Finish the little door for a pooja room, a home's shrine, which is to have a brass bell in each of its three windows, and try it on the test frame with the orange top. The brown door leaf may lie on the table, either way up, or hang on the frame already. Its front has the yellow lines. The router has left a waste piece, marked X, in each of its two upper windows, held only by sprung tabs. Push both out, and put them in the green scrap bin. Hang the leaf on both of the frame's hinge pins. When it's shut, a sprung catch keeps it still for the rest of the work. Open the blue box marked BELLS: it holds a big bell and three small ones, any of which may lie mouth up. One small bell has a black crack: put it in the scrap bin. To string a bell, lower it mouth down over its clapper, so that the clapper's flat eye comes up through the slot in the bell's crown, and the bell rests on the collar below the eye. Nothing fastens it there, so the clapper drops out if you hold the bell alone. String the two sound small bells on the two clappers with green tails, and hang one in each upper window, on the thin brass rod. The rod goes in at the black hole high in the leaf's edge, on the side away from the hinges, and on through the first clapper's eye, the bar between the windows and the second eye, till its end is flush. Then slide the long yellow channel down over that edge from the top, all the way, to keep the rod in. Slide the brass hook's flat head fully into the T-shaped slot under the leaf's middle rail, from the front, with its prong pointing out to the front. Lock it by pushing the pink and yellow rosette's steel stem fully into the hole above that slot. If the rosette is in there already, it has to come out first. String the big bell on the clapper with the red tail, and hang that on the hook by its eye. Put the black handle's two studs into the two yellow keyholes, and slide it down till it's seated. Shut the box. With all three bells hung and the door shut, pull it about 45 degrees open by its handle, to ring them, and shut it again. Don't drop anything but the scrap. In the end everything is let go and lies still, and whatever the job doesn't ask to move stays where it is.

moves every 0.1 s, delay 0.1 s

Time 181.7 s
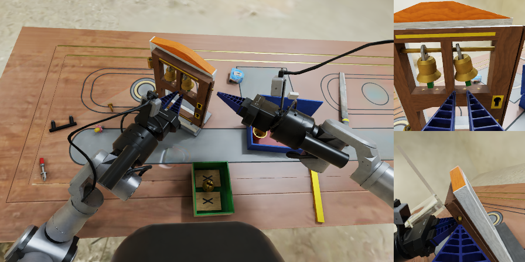C564 R527617331416500554547550573000e620593240 L502631339552500585585500448018e424657236

L504501497
L501501499
hold
hold
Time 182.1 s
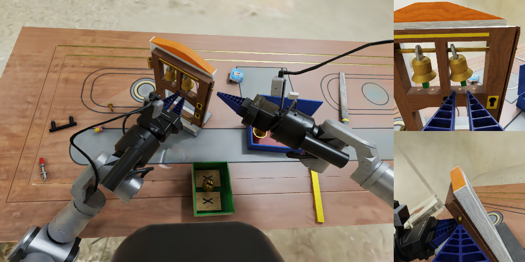C564 R527617331416500554546550573000e620593241 L503632339553500585585499447018e426657237

hold
R498500501 L506501507
R496500502 L511501512501500500500
R495500503 L511500512
R496500503 L507500510
R497501503 L505499509
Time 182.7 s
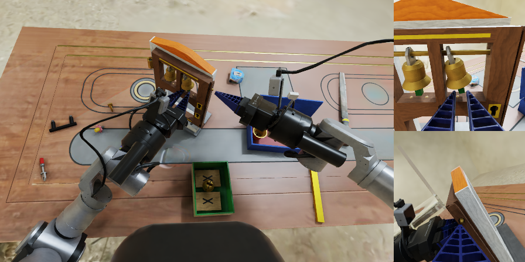C564 R525617332415500553546550573000e620593241 L506632343553499585585499447018e428657239

R499502503 L503500506
R499502503 L501500502
R499502503
R498503503 L501499500500500500482
